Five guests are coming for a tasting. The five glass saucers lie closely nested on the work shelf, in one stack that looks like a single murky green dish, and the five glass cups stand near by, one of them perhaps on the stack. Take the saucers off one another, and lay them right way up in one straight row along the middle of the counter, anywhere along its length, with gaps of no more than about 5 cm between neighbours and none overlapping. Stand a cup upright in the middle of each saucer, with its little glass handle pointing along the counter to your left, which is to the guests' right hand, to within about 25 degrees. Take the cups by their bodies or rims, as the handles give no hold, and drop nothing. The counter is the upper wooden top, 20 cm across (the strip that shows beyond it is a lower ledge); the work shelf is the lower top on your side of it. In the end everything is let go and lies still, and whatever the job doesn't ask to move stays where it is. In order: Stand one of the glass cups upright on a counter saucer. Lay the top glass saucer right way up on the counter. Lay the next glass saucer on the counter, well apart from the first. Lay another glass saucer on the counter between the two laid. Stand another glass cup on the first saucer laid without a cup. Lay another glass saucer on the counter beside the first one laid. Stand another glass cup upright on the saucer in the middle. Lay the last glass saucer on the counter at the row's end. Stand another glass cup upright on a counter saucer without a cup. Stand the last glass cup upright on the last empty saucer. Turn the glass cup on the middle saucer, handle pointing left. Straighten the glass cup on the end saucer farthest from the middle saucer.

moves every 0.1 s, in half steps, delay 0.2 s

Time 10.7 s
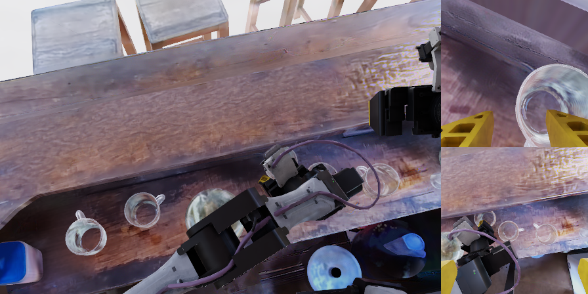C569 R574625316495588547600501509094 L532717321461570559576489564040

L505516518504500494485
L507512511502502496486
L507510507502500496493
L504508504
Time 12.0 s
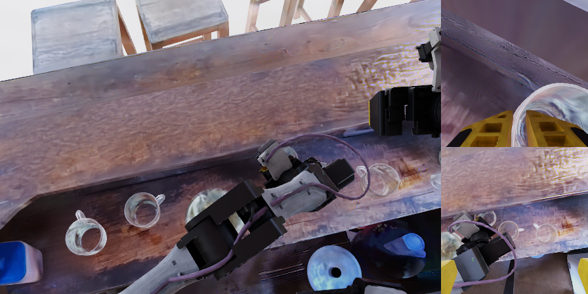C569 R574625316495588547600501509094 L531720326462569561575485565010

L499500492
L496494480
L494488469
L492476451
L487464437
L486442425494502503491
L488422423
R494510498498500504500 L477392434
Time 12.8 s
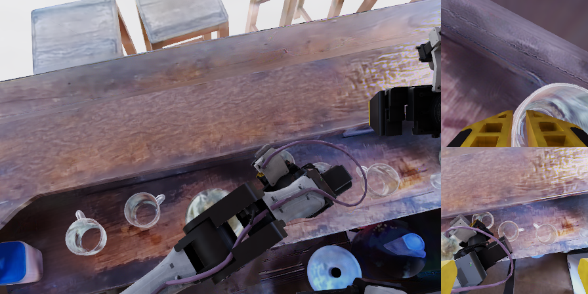C569 R574625316495588547600501509094 L528720322460569561574485566010

R488522495498498506500 L472362452503498492491
R475546490493496513485 L456330472509496489491
R463560487494494520485 L445316485511498487491
R443582481492492529475 L425314488511498489491
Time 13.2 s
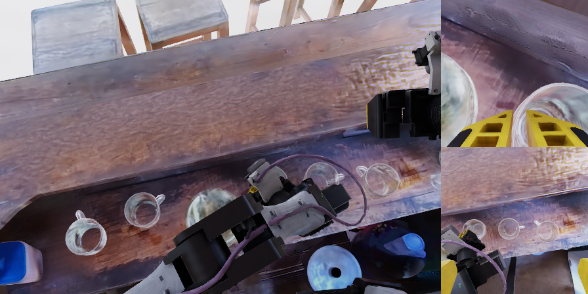C569 R573628315494590544600502509091 L522712311458571557576493565010

R429596482491490535483 L411322489509500493491
R417610481489490541474 L394334497506500497491
R411616485488490545483 L387346503
R409618487490490547479 L380362516
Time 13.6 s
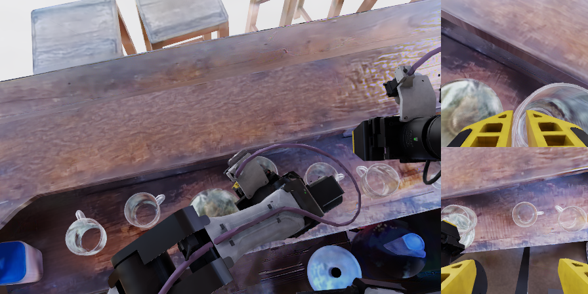C569 R568643310485593534599512511064 L513691308461571558575488565010

R409616489490490547488 L377376526
R408614491490492549488 L376402548504504500491
R406614494488492549494 L380422564504506500491
R406620494486492549500 L395448586506508498491
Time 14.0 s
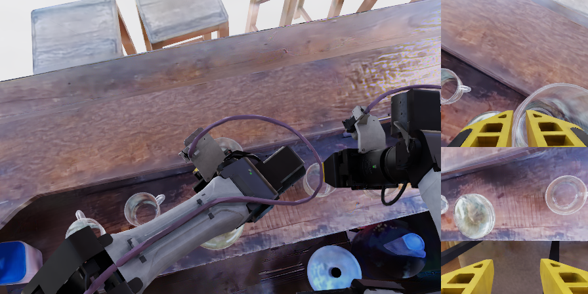C569 R556667304465592520594533512036 L494673311460571557573487567009

R406620494486490549500 L410464597508512497491
R408614496488492547500 L438472597512514495491
R408608500490492547500 L460474595515516493491
R411594507495494542500 L484472579517514493491
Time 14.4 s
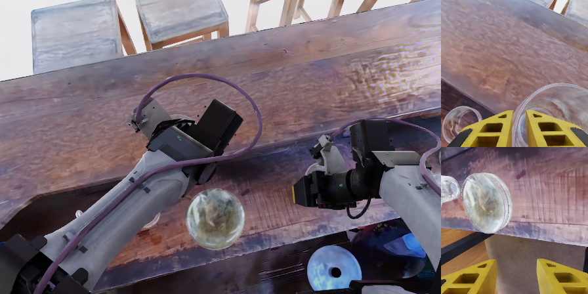C569 R543693297445583502583555508030 L470669323456573552571493570009

R415582511497496538500 L497476566517512493492
R424556518504498530500 L508470547517510491492
R434538519506500525500 L513458537519506491492
R450516520507502519500 L514454529521504492492
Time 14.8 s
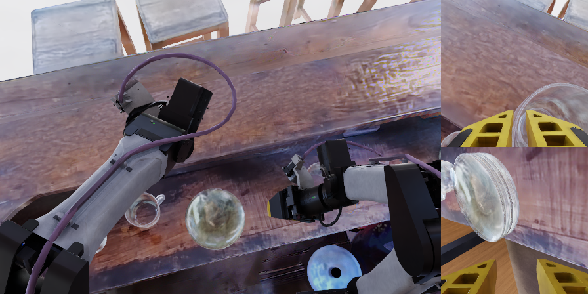C569 R531713293433574491574568504030 L464672331458574552574495567009

R461506515505502514500 L512454525521502492492
R475498508501502512500 L512454525521500492492
R482496501499502510500 L510454523521500492491
R488496495495500508500 L510456521519500493492
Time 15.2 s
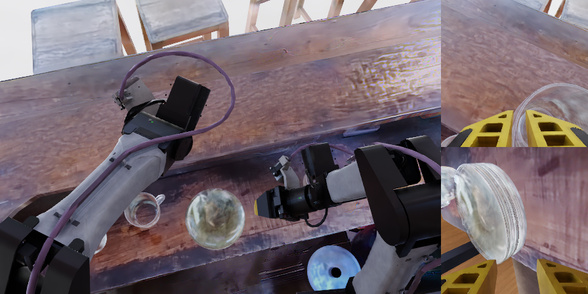C569 R525717296429570494570571507030 L464672333459574553575494566009

R489496491493500507500 L507460517517500493492
R489496489493498507500 L505464510512500495492
R489496489493498507500 L502472506508500497492
R491496491496498506500 L502486502
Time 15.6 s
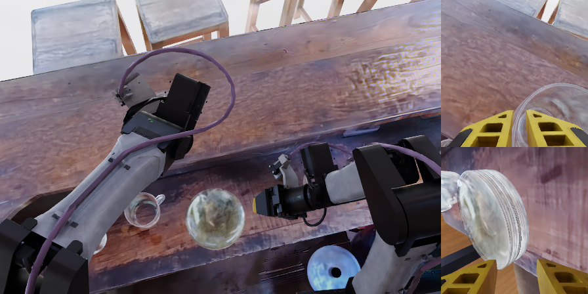C569 R524717297428570496569572507030 L465670335461572557575490565009

R495498494
R496498498 L498506496
L498506496
L498506496
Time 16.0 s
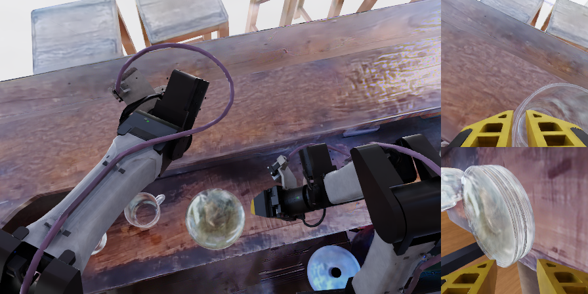C569 R523717296427568494567574506030 L466666336462571560575485565009

L498506498
L498506496
L498506496
L498506496
L498506498
L498506498
L498506498
L498504498
L498504498
L500504498
L500504498
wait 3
R498508498
R492516497
R484530495
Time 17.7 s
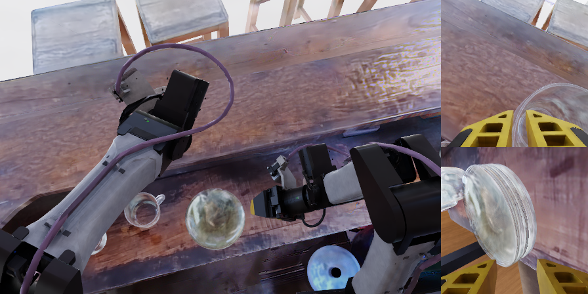C569 R523717296426567494567574505030 L465666336462571560575486565009

R476540494
R474544498
R474542504
R479530512506504498500
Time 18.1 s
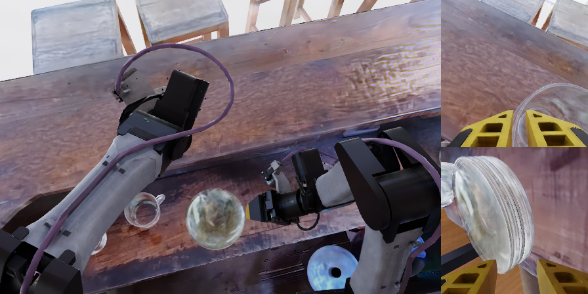C569 R520722293426567491567574505030 L465666336462571560575486565009

R485520517508504499500
R493510517508504499500
R499508516506504497500
R505506512504504496500
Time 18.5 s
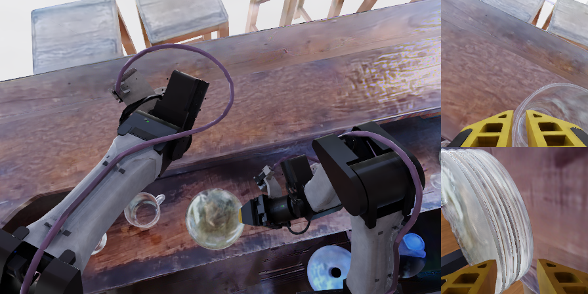C569 R516726292426566491566575505030 L465666336462571559575486565009

R507506511504504496500
R515504509
R523504510
R534504507
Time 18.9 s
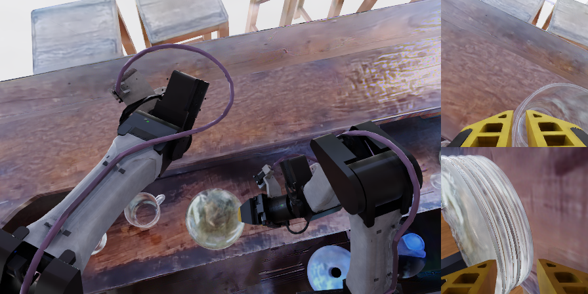C569 R516727293425566492566575505030 L465666336462571559575486565009

R542504505
R544504502
R544504500
R538504499500496494500
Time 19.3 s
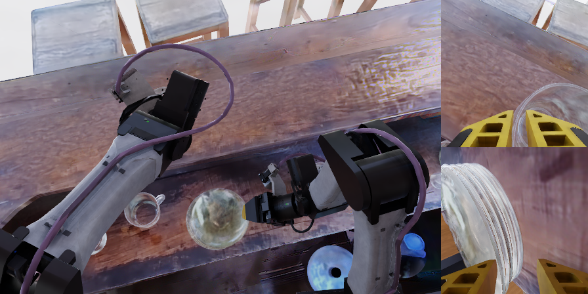C569 R519727295425566494566575505030 L465666336462571559575486565009

R536504499500496494500
R526504496500496494500
R522504496501498492500
R518490497501498492500
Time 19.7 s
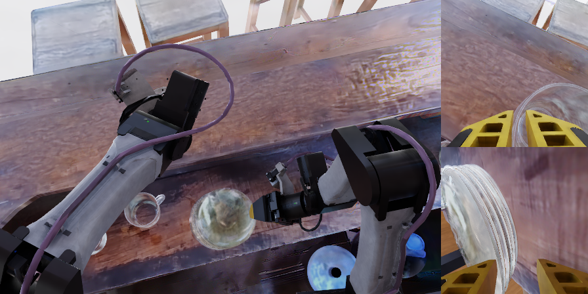C569 R523726295424565494565576505030 L465666336462571559575486565009

R518476499501500492500
R528454502501500492500
R536436503500500494500
R530448500
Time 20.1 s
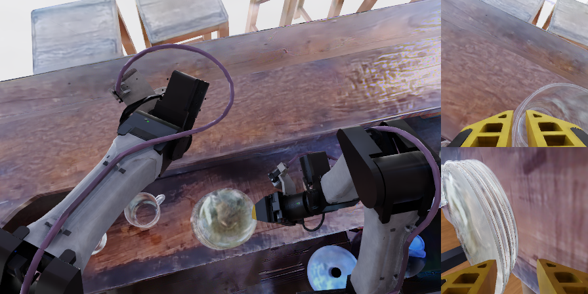C569 R525725295425566493565576506030 L465666336462571559575486565009

R521468494
R505494488496498496500
R497504492
R498504496
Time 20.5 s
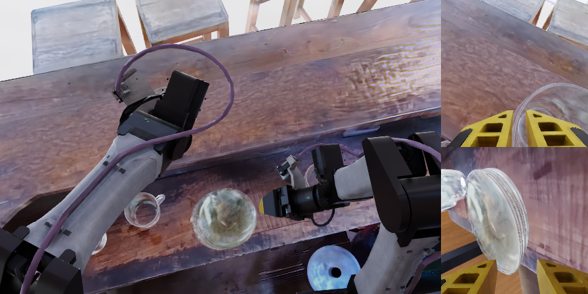C569 R528717296425566495566575505030 L465666336462571559575486565009

R500504498
R504504498
R504504498
R504504496
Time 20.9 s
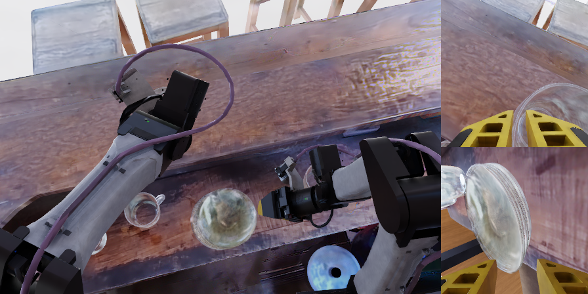C569 R527718295425566494566575506030 L465666336462571559575486565009

R504504496
R504502496
hold
hold
